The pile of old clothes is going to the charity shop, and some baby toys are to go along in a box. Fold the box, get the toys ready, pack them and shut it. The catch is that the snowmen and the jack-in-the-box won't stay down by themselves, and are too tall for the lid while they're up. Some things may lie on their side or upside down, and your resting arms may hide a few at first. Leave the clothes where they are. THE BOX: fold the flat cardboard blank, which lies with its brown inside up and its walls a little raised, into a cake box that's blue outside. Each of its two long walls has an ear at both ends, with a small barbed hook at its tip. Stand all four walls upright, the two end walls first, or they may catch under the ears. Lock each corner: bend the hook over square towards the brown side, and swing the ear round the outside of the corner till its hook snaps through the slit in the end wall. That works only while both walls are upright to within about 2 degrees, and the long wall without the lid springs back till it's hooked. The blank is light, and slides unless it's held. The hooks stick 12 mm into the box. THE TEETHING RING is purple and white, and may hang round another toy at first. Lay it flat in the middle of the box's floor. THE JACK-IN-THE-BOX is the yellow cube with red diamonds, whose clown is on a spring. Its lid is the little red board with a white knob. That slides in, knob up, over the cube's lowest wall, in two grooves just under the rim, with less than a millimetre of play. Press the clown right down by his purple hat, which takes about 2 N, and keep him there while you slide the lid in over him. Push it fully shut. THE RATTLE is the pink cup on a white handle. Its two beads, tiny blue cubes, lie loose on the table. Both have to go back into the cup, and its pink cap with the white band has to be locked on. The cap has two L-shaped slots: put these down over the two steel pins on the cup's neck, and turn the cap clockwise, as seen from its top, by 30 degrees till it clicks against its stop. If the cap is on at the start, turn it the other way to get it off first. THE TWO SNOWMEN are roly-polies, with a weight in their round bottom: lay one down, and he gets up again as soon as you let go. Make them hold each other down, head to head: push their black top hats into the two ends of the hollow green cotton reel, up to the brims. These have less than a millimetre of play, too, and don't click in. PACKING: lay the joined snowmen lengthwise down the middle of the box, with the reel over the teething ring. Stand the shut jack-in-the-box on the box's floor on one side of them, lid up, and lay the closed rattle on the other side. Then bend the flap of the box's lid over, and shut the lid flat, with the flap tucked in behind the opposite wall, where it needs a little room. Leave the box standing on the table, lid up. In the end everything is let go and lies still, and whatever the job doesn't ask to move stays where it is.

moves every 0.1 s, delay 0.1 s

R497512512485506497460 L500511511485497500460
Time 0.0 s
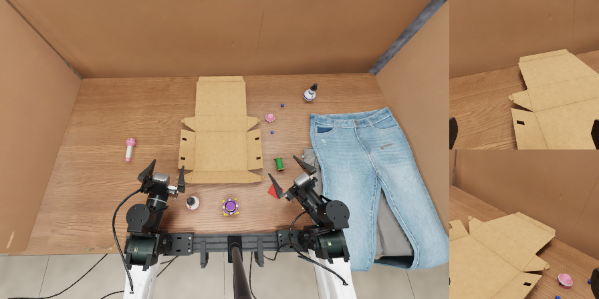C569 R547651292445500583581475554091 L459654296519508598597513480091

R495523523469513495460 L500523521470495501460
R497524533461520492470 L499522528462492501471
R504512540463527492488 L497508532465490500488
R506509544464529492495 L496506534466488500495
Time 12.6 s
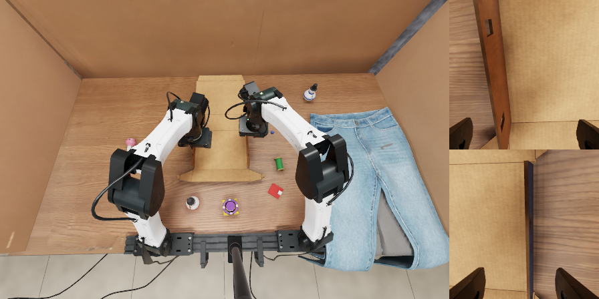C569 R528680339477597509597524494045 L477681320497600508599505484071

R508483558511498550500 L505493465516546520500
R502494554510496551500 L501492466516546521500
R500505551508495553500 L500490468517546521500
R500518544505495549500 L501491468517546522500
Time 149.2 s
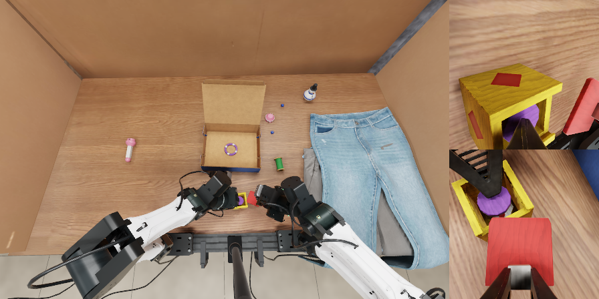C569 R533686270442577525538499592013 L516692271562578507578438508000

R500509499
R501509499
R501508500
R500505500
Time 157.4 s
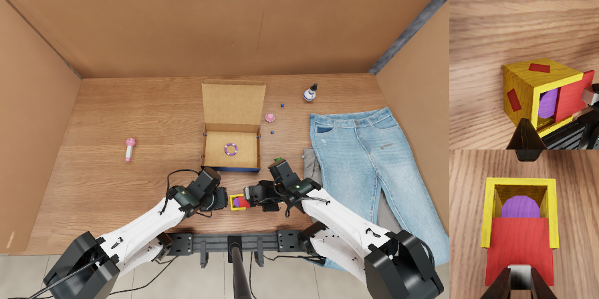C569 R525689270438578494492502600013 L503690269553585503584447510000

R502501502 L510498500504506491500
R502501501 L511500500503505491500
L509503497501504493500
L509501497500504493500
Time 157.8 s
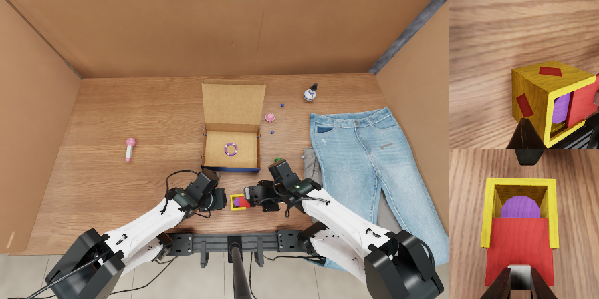C569 R526690270439579494492501600013 L504693269555583505583444507000

L510497497500504493500
L512496497500504493500
L514495497501504493500
L515495497500504493500
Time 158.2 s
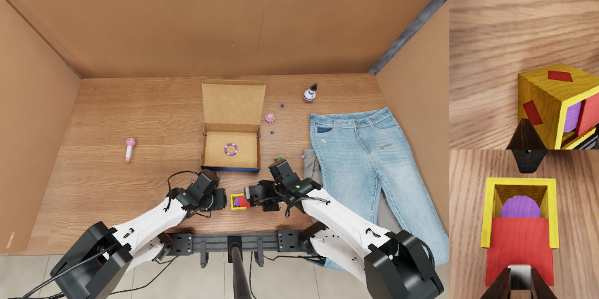C569 R526690270439579494492501600013 L505695270556583505583444506000

L513494496500503494500
L511493497500503494500
L511491498500502493500
L510491499501502494500
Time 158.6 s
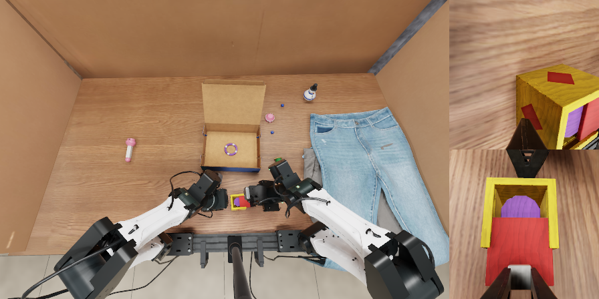C569 R526690270439579495492501600013 L505696270556583504583444506000

L510490498501503494500
L509490498501503494500
L508491498500502494500
L507492498500502495500
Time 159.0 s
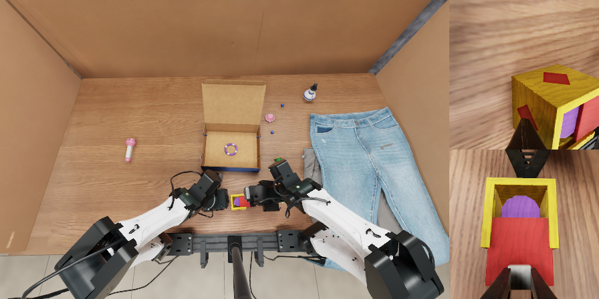C569 R526690270439579495492501600013 L507695270557582504582442506000

L504494498500502496500
L503495499
L502496499
L502497500
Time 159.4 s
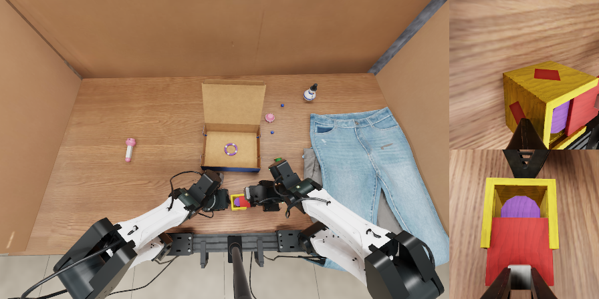C569 R526690270439579495493501600013 L507694269559580503580441505000

L501498500
hold
hold
hold
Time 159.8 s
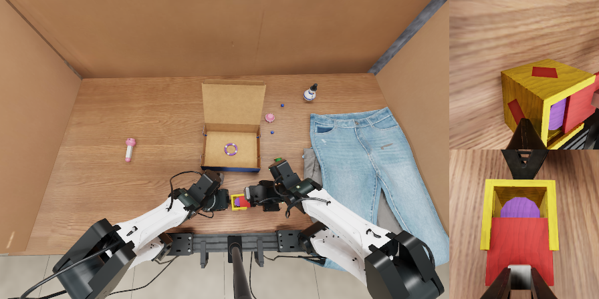C569 R526690270439579495493501600013 L508694269560580503580440505000

hold
R495500500
R491499499
R488499500
R486499499
R489499500
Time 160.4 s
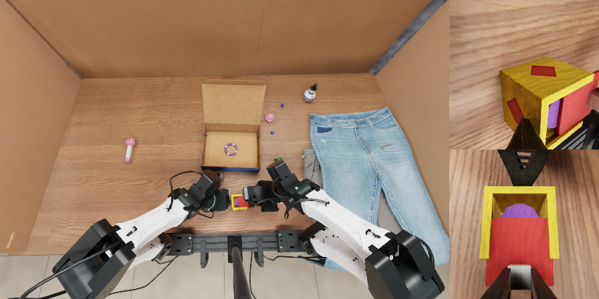C569 R524690270439579495492500600013 L508694269561579503579439504000

R490499500
R489499500
R488499500
R487499500
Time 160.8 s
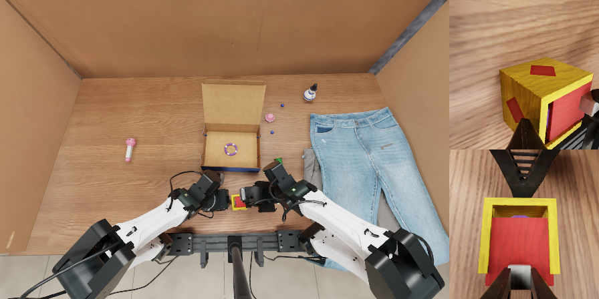C569 R522690269439579495492500600013 L508694269561579502579439504000

R487499501
R489498501
R492498501
R492498502
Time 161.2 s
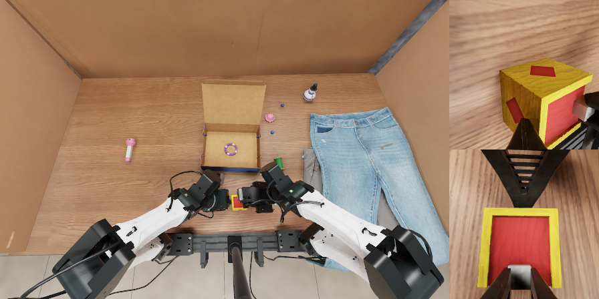C569 R520690269439579495494501600013 L508694269561579503579439504000

R492498502
R492498502
R492498502
R493498502
R493498502
R493498502
R493498502
R493498502
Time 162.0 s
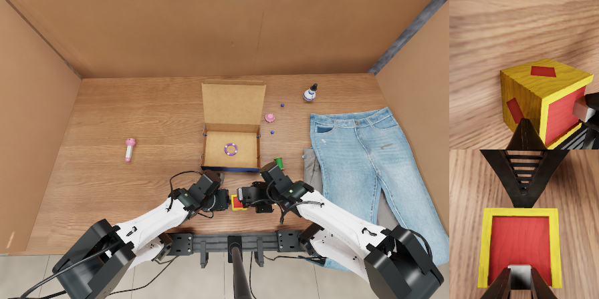C569 R520690269439579495494501600013 L508694269561580503579439504000

R493498502
R493498502
R493498502
R493498502500499501517
R493498502500499501517
R494498502500499501513
R496497503
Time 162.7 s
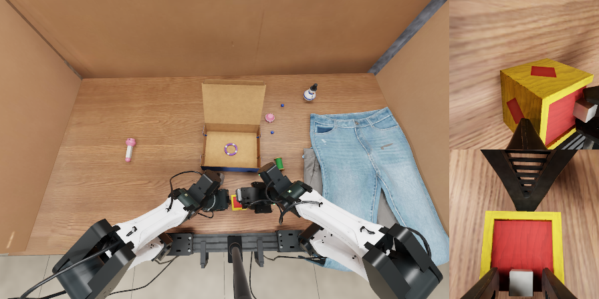C569 R519690269439579495493501600029 L508694269560580503580439504000

R497497503
R498497503
R498482504
R499467505
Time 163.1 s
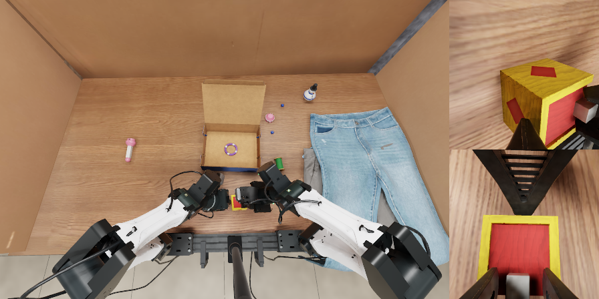C569 R519689269440580494493502600029 L508694269560580503580439504000

R506466522501510501500 L496485500
R513472539503518502500 L491470500
R524486553500529500500 L501461504502500508500
R531495560498534498500 L514459511504500515500
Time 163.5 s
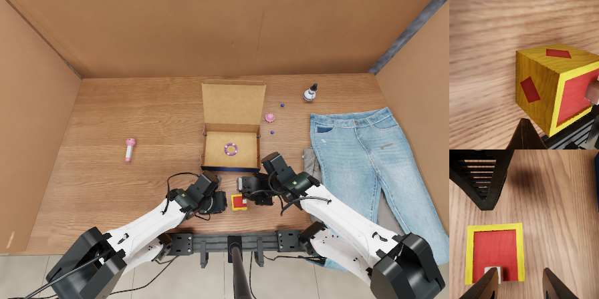C569 R521680279438578504508502600029 L504689266555583498583445507000

R534500565497538497500 L523470512504499528500
R535502567496540496500 L524482511503496539500
R537502567496541496500 L521492514505494541500
R538502568495542497500 L519495517508493538500
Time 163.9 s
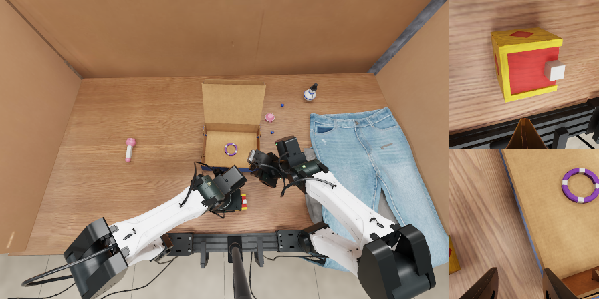C569 R530679301445579525546503589029 L513681265521598492598479501000

R540502567495543497500 L511502517508493524500
R541502567495544496500 L505508515508494511500
R541502567495544496500 L497506511506495505500
R543502568496545496500 L496503507504497504500
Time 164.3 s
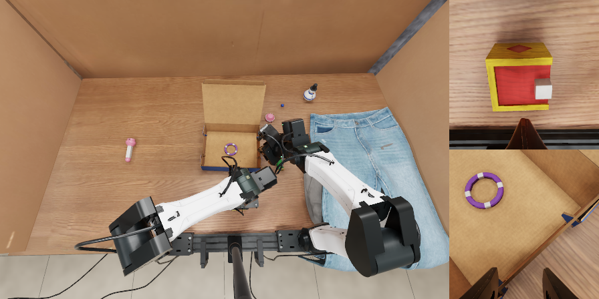C569 R540679323460582541578506563029 L516682268503600497600497504000

R545502568497546496500 L497503505503497504500
R546502567497547496500 L498503504503497503500
R547506565497547496500 L498502504503498503500
R548511562497547496500 L498502504502498503500
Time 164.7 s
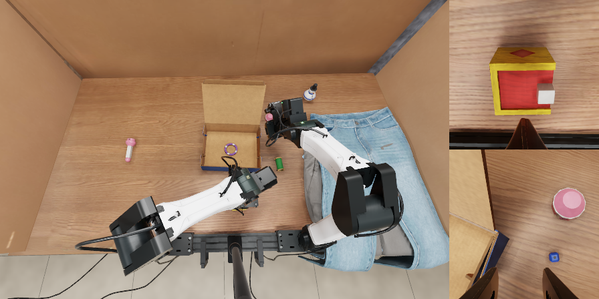C569 R549679347481584551597506525029 L516682268502600499600498505000

R549519559496546496500 L499501503502499502500
R549525557497545495500
R547528552498541495500 L501498501
R545530547498538495500
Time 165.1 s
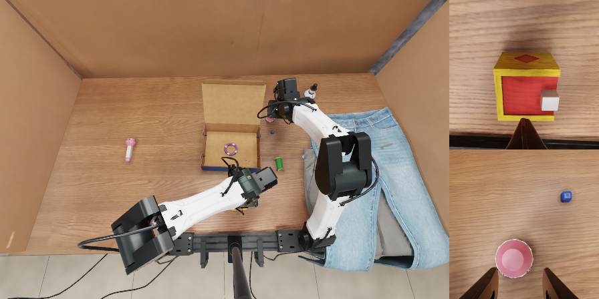C569 R559687367504586550599505484029 L515683269500600500600500506000

R536524531499527496500
R529518518500518496500
R521508505500510496500
R517503502500506496500
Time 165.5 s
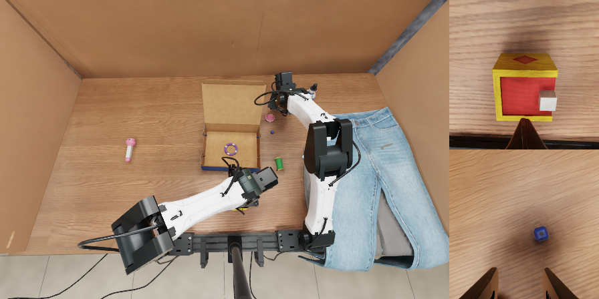C569 R564694376514587547593504465029 L515683269500600501600500506000

R516502500500505496500
R515502500499504496500
R515502500499504495500
R515502500499504495500
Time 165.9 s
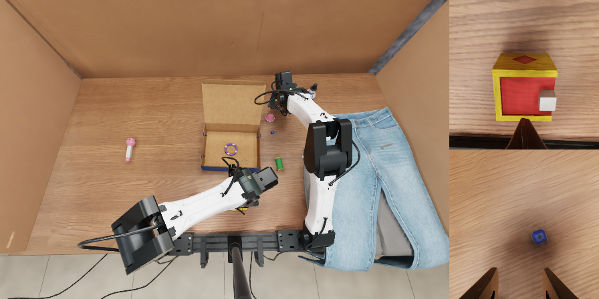C569 R565693376515586548593504464029 L516683269500600501600500506000

R513504498499503496500
R509504497499502497500
R504503498
R501503498
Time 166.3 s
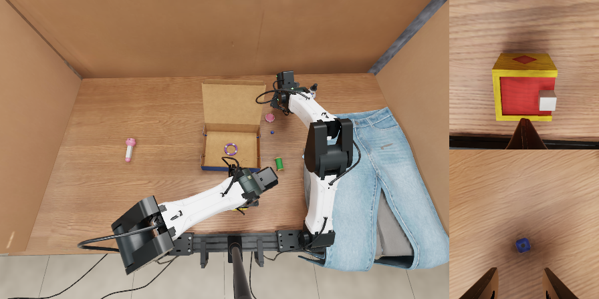C569 R569693376519586547592501461029 L516683269500600501600500506000

R500503498
R499503498
R499503498
R499502498
R499502498
R499503498
R499503498
R499503498
R499502498
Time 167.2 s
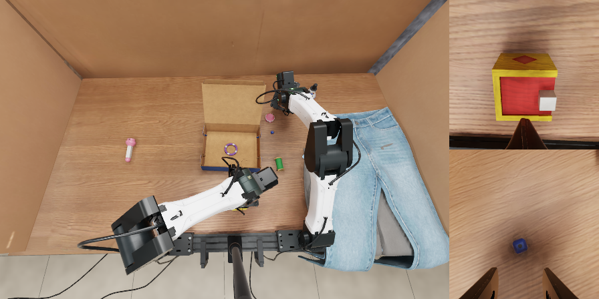C569 R569694376520586547592500461029 L516683269500600501600500506000

R499501499
hold
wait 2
L500500500500500500540
L500500500500500500540
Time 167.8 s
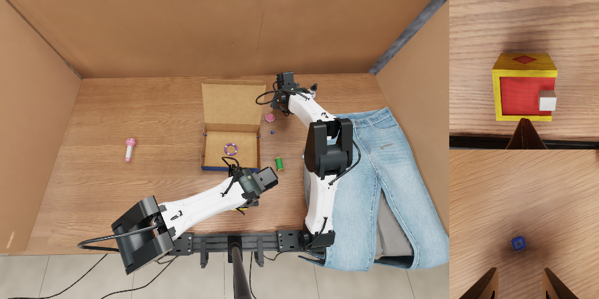C569 R569694375520586546592500461029 L516683269500600501600500506018

L500500500500500500540
L500500500500500500540
L500500500500500500530
L500500500500500500511
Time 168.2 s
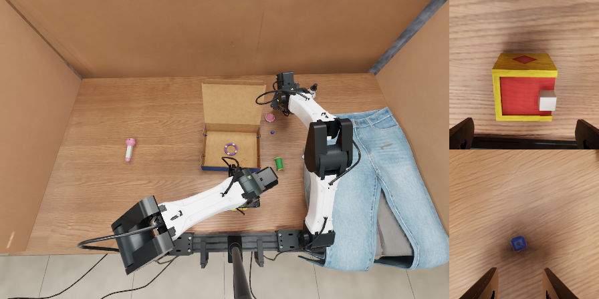C569 R569694375520586546592500461029 L516682269500600501600500506078

hold
hold
hold
R502502502500481500500
R504504504500463500500
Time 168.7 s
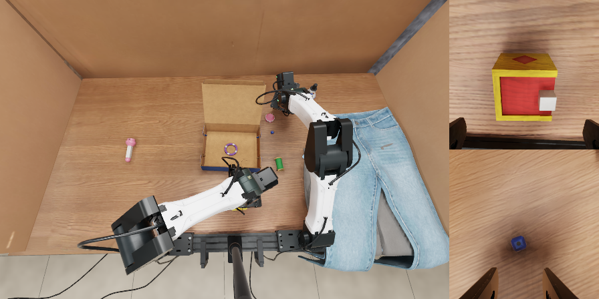C569 R568695376518586548593501464029 L516682269500600501600500506079

R506510505499465499500 L500511500
R505509509500473499500 L500522499
R497508511501483500500 L498533498
R494514510500490500500 L491542493497500505500
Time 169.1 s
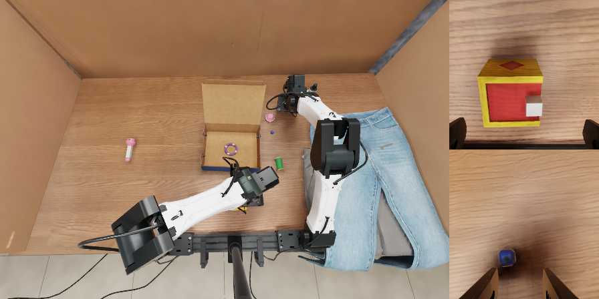C569 R572699377505587550599500490029 L518685271505600503600495505079

R495508510501494500500 L489540493497500506500
R497496511503497500500 L489533493497499505500
R498496508 L490523494498499504500
R498496508 L490516494498499504500
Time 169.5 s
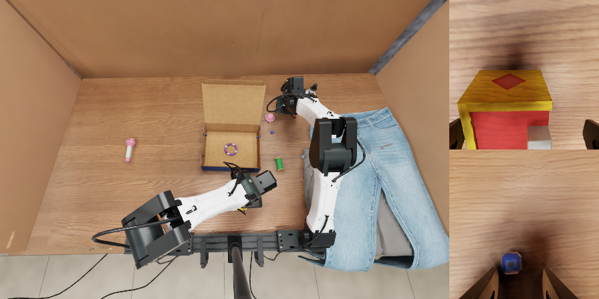C569 R571702378504587549600500493029 L518693270503600502600497505080

R498496508 L490513494498499504500
R498496508 L490512495498499504500
R499496506 L490512495498499504500
R499496504 L490512495498499504500
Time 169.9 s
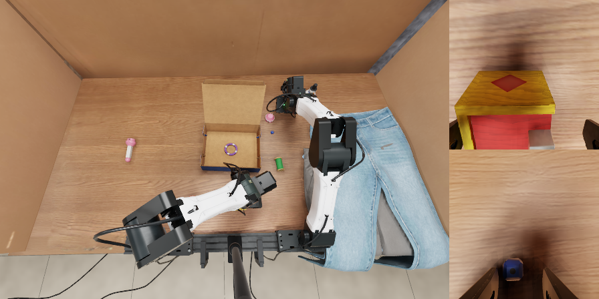C569 R571702379503587550600500494029 L518694270502600502600498505080

R499497502 L492509496498499503500
R500497501 L496505498
R500498501 L498502499
R500498501
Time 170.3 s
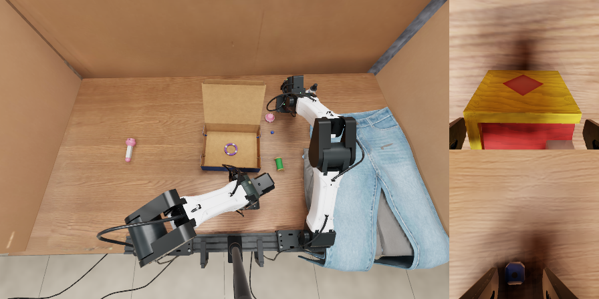C569 R571702380503586550600500495029 L516696269500600500600500506080

R500498501
hold
hold
R500499500500500500471 L501500500500500500463
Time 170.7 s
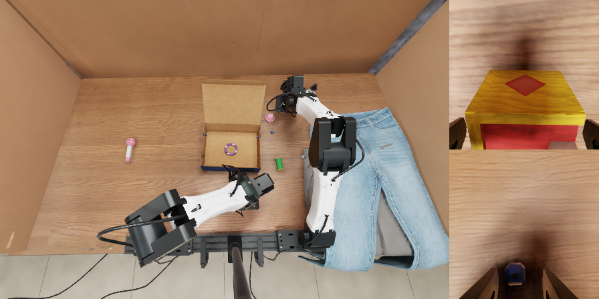C569 R571702380503586550600500495029 L516697269499600500600501506080

R500499500500500500471 L500500500500500500463
R500499500500500500491 L500500500500500500483
R500499500500500500491 L500500500500500500490
R500499500500500500491 L500500500500500500490
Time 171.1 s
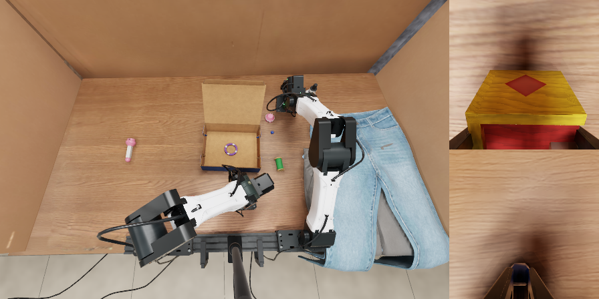C569 R571701380503586551600500495011 L516697269499600500600501506054

L501500500500500500490
L500484500
L500469500
L503467502
L512457513503501493490
L514449519504501492490
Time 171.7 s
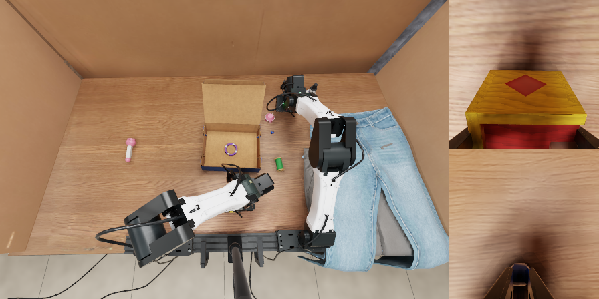C569 R571701380503586551600500495011 L513692267494600497600507506054

L513443522504502493490
L512454520504502492490
L510459526504503492490
L507459531503503494490
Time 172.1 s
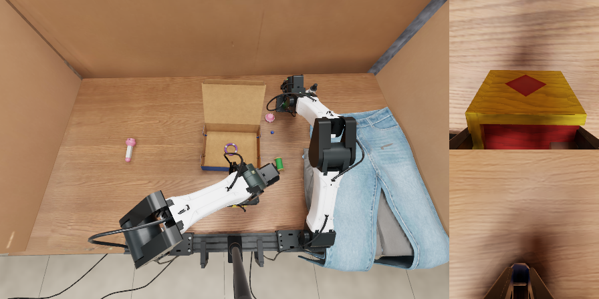C569 R571701380503586551600500495010 L515681271495600498600505505054

L508457538503503495490
L509467543503505495490
L507481546502506497490
L504488547502507499490
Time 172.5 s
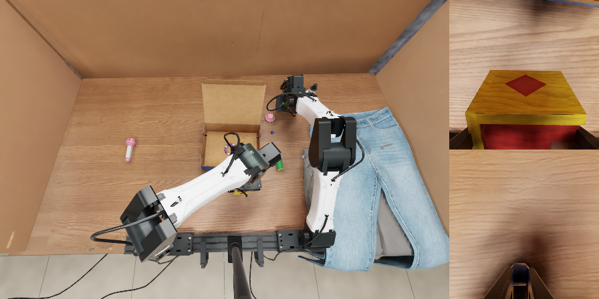C569 R571701380503586550600500495010 L517672284499600499600501505054

L503489535502506499490
L503491536502507498490
L503494540502506498490
L503497549502506498490
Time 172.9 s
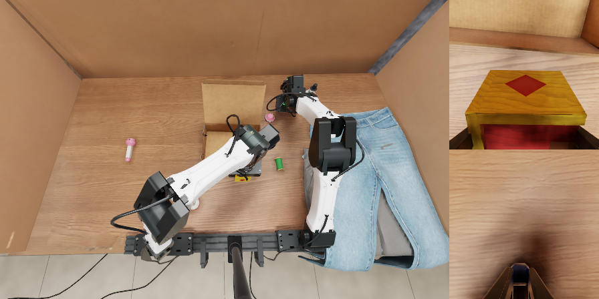C569 R571701380503586550600500495010 L518672295499600499600501501054

L501497537502505499490
L501505533502506499490
L502511532502506499490
L501514532502505499490
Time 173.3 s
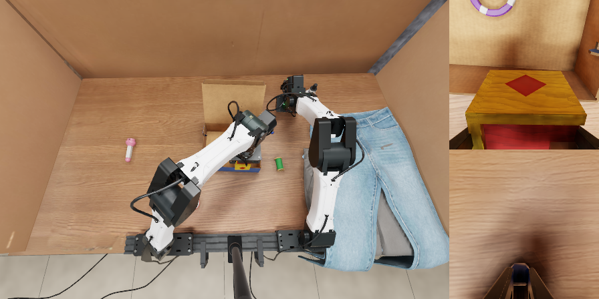C569 R571701380503586550600500495010 L519676305498600498600502498054

L500517524502503499490
L501516516503503498490
L501517510503502498490
L496522504
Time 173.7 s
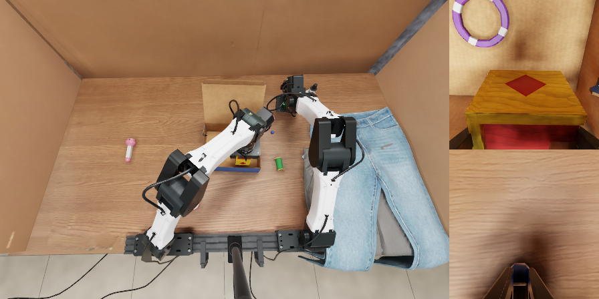C569 R571701380503586550600500495010 L520683311500600500600500496054

L494517502
L495515503
L496512504
L496512504
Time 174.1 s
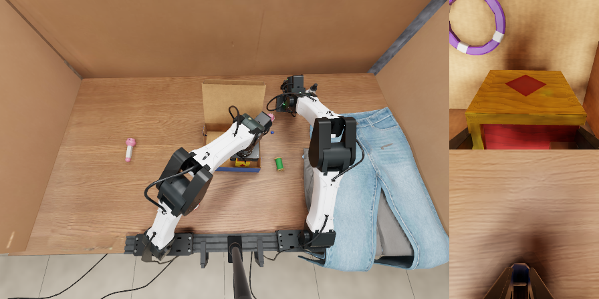C569 R571701380503586550600500495010 L520689310500600500600500496054

L495511503
L496508503
L496507504
L496508504
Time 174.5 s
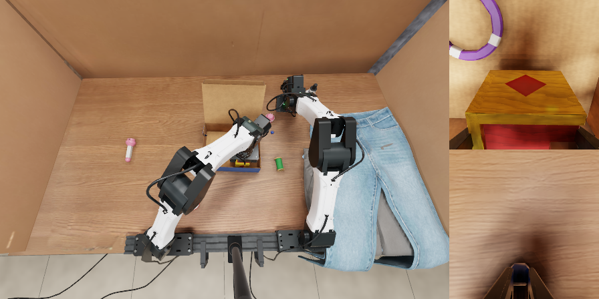C569 R571701380503586550600500495010 L520692310500600500600500496054

L496509504
L495508503
L496505503
L496502504
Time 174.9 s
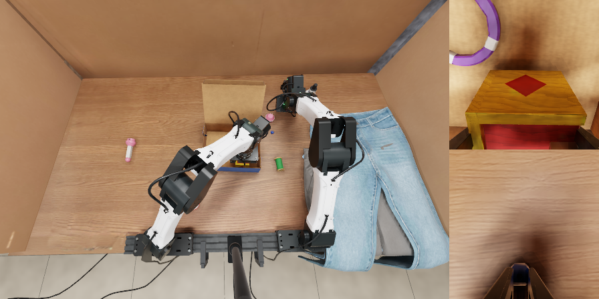C569 R571701380503586550600500495010 L520695310499600499600501496054

L496500504
L496500504
L496500504
L496500504
L497500504
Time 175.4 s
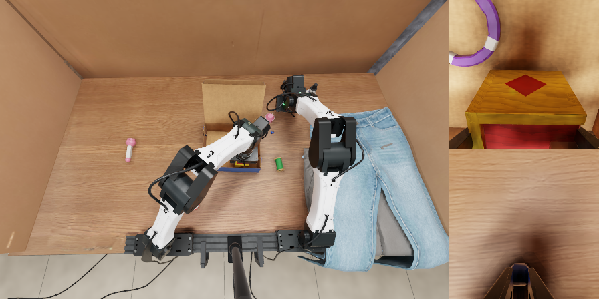C569 R571701380503586550600500495011 L520695310499600499600501496054

L497500503
L498500502
hold
hold
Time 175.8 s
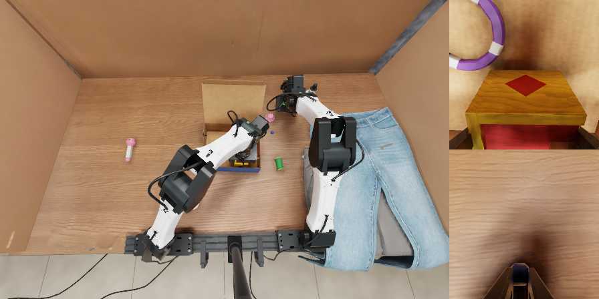C569 R571701380503586550600500495011 L519695311499600499600501495054

hold
L500500500500500501524
L500500500500500501524
L500500501500500500515
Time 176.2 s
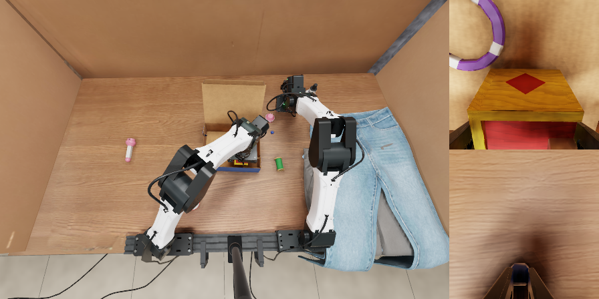C569 R571701380503586550600500495011 L519695311499600499600501495076

hold
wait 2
L500487500
L500473500
L501461503
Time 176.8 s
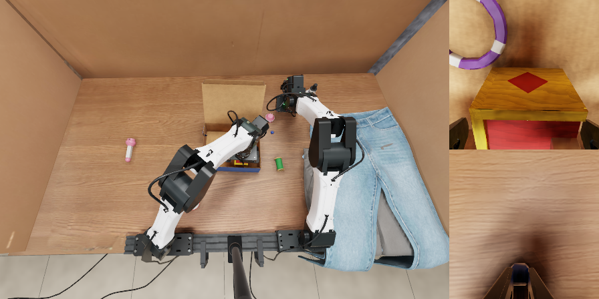C569 R571701380503586550600500495011 L518694310497600497600503495077

L503454506504500497500
L483452508507500496500
L463450509511500496500
L442450508513501496500
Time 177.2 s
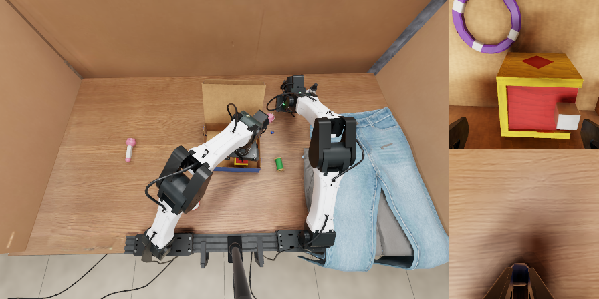C569 R571701380503586550600500495011 L513685311497600498600503496077

L432456506513501497500
L429469503513503499500
L428478502512504500500
L427484500511505500500
